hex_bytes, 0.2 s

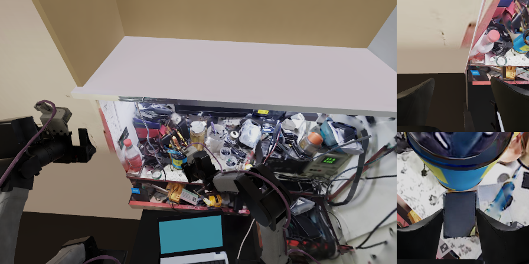R -19 802 468, -51 58 63, 78 -1 63, 49. L -374 497 369, 5 54 84, 100 -1 -5, 87. Camera 823, 2 74 67, 100 -3 0

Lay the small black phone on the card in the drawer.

8E57F67507E786780CEF1800800800800800800000
